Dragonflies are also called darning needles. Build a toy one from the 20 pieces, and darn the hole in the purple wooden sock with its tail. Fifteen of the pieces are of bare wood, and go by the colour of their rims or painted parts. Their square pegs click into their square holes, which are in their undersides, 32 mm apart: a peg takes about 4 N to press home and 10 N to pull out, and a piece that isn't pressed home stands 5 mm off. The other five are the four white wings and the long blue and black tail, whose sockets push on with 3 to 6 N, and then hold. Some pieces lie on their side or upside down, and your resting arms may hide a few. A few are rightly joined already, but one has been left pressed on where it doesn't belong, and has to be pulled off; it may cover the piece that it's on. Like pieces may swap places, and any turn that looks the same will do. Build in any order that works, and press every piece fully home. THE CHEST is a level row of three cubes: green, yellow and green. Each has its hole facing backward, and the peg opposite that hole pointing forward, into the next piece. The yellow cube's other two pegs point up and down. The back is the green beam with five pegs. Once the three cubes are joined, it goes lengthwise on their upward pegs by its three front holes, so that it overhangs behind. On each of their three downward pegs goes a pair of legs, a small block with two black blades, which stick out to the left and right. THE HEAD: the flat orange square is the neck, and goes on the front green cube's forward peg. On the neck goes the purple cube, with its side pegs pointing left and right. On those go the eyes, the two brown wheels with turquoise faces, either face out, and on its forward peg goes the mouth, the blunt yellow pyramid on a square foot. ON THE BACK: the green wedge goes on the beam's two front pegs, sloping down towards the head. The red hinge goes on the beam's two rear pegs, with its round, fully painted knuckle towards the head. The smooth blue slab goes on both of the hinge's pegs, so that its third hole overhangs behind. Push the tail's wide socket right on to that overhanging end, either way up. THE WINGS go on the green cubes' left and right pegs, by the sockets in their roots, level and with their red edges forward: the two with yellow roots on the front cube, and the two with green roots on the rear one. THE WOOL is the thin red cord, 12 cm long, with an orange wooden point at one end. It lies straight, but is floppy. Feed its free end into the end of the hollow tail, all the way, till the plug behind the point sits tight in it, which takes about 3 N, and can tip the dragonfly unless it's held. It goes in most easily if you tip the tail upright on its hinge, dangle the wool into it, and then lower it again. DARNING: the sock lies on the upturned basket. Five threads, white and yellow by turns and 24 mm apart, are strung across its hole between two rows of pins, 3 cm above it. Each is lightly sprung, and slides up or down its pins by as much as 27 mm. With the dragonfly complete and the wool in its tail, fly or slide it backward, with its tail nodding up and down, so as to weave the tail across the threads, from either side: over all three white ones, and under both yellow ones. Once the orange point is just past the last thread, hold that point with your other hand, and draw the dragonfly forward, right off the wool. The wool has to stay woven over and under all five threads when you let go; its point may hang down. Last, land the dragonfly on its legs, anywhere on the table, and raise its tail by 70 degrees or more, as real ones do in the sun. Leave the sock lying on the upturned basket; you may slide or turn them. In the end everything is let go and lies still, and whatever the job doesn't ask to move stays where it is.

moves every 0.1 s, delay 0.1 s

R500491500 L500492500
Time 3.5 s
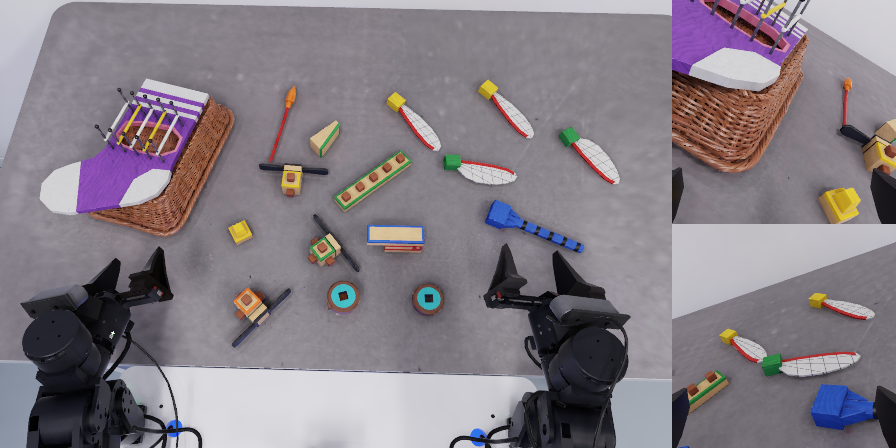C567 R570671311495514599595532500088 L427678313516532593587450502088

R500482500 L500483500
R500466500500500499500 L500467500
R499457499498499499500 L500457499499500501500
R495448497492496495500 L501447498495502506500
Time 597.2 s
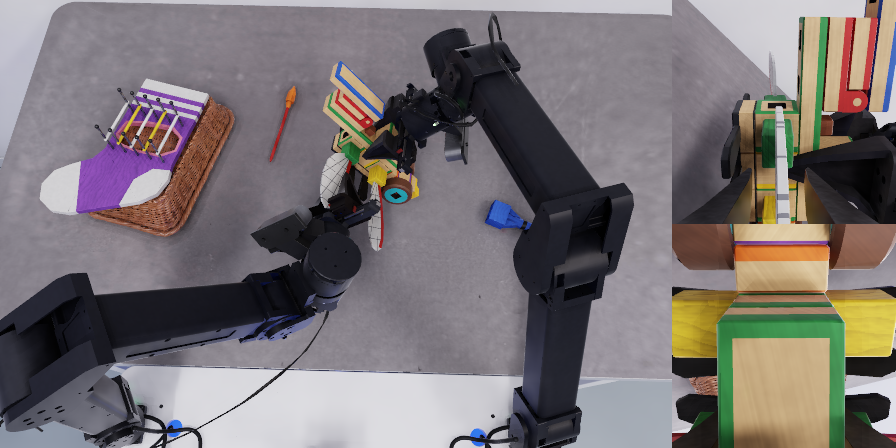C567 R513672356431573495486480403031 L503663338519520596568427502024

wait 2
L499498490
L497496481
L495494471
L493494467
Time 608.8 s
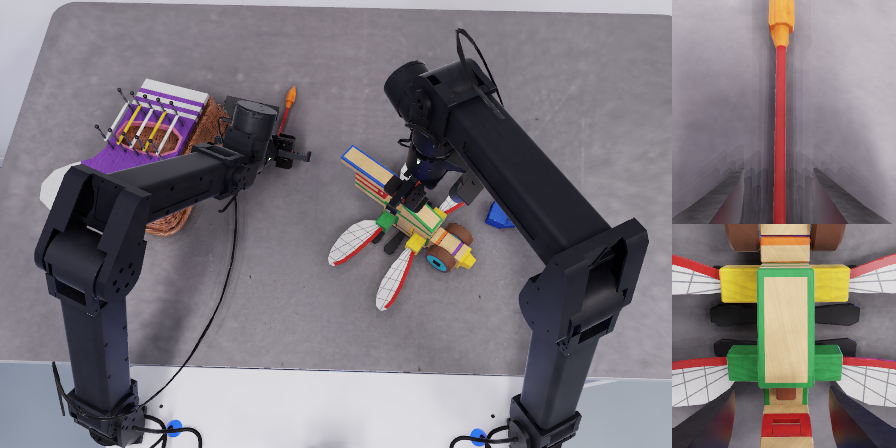C567 R532676338501600498438499421045 L473704380517574566597498477032

L500506500
L500507499
L500507499
L500507500
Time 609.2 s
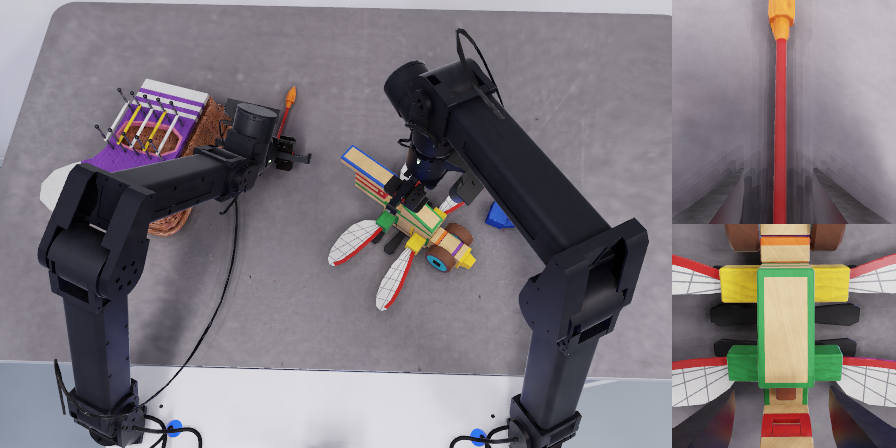C567 R532676338501600498438499421045 L474706380517573566597498477032

L500507499
L499509498
L499509497
L500500500500500500500
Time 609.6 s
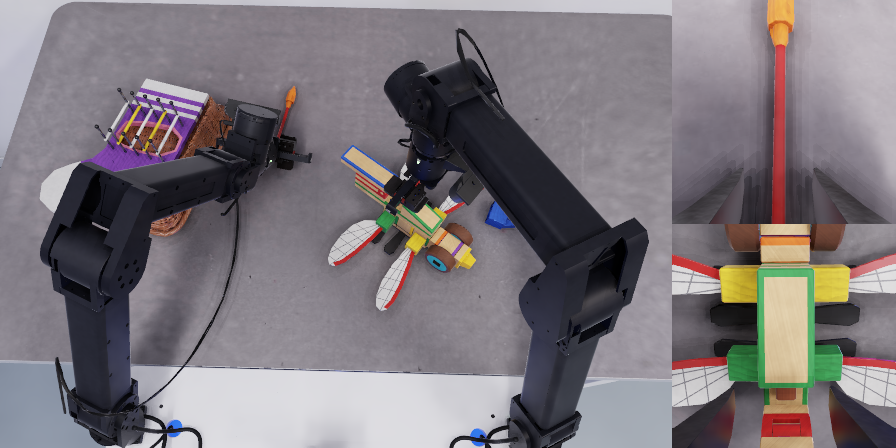C567 R532676338501600498438499421045 L474706381517572568597498477032

L500500500
hold
hold
L499501496498500500468
L498501494496500501468
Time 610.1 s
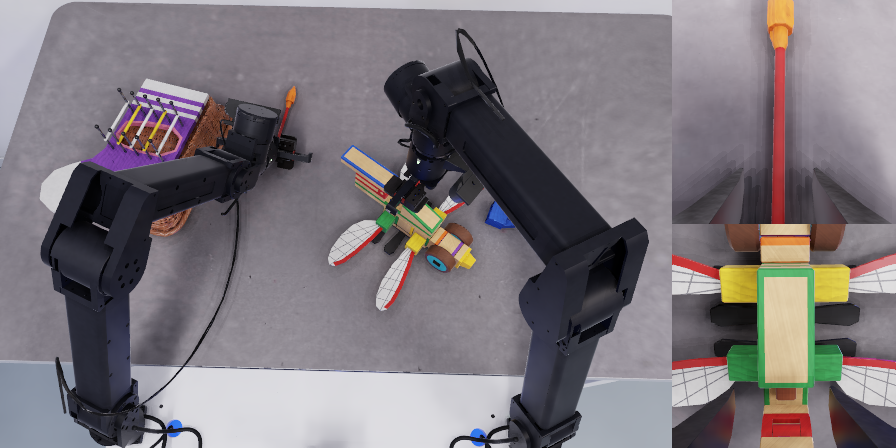C567 R532676338501600498438499421045 L473706381516572567598498478012

L498501494497500501482
L500501495
L500501497
L500501497
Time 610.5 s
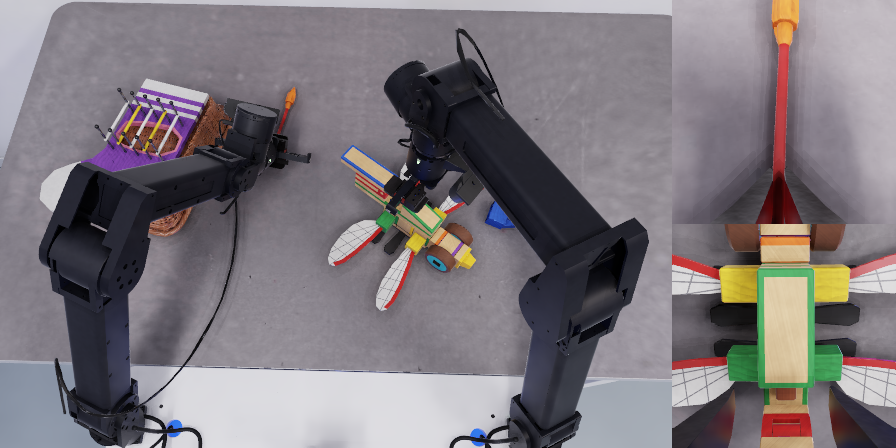C567 R532676338501600498438499421045 L473706380516573566598499478005

L500501497
L500501497
L500501497
L500501497
L500501498
L501501498
L500501498
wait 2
L501499499
L501497499
L499497491
